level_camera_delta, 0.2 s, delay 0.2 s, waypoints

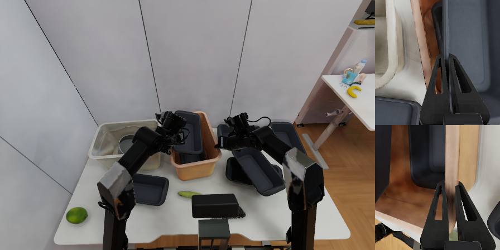R 115 641 472, -52 76 38, 85 50 16, 12. L -78 571 476, 6 71 70, 100 -9 0, 7. Camera 815, -2 72 69, 100 3 0

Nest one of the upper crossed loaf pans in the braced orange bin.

R500500500500500500488 L503500500500500499493
